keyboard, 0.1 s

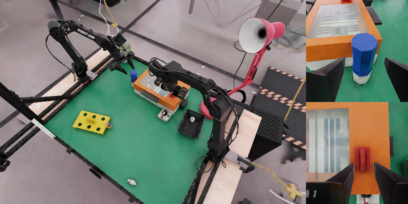R 107 771 583, 22 93 31, 81 0 -59, 27. L -144 794 764, 63 47 -61, -70 0 -72, 55. Camera 914, 0 83 55, 100 0 0

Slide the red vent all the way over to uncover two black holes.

R> d2 f8 w2 x1
